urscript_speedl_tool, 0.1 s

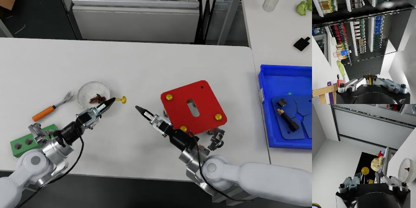R -48 675 325, -80 -10 59, 9 96 28, 35. L -127 665 352, 77 -17 62, 2 -96 -28, 5. Camera 896, 0 89 45, 100 0 0

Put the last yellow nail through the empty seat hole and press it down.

speedl(in_tool([-0.010, -0.016, 0.023, 0.09, 0.17, 0.22]), a=5) # right
rq_move(147) # right
speedl(in_tool([-0.006, 0.013, 0.022, -0.06, 0.09, -0.08]), a=5) # left
rq_move(255) # left
